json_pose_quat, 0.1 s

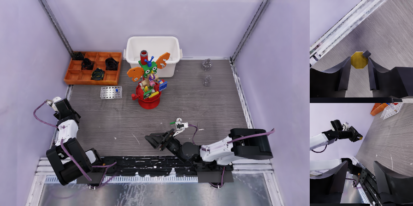R 103 21 171, 67 74 5, 44 -35 -83, 58. L 239 473 70, 47 55 -69, 76 -65 0, 35. Camera -171 7 968, 49 -1 -87, -1 -100 0
{"right": {"position": [0.103, 0.021, 0.171], "rotation": [0.569, -0.686, 0.050, -0.450], "gripper": 0.058}, "left": {"position": [0.239, 0.473, 0.070], "rotation": [0.165, -0.835, -0.386, -0.357], "gripper": 0.035}}

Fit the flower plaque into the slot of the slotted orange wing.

{"right": {"position": [0.111, 0.039, 0.178], "rotation": [0.574, -0.682, 0.029, -0.453], "gripper": 0.070}, "left": {"position": [0.251, 0.439, 0.063], "rotation": [0.072, -0.848, -0.394, -0.347], "gripper": 0.020}}
